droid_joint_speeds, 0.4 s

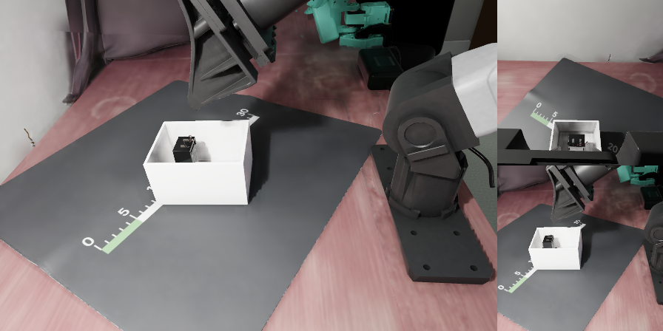R joints -18 33 27 -27 -14 -10, 228 -39 127, 85 -2 -52, -1 -100 1, 39. Camera 146 292 294, 10 -77 -62, -99 -7 -7

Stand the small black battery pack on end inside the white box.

[0.01, 0.00, 0.00, 0.01, 0.01, 0.00, 0.47]
